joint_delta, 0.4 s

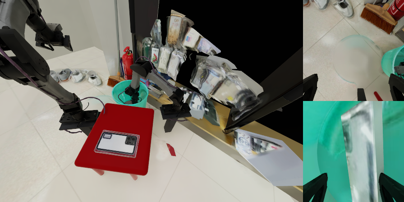R joints 49 157 79 -15 -17 -47, 195 -9 86, -26 14 -95, 96 12 -25, 65. L joints 14 73 91 -78 5 12, 274 361 620, 49 2 -87, 1 -100 -2, 90. Camera -385 -27 892, 63 -16 -76, -16 -98 8

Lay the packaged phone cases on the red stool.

R506467476491519448484
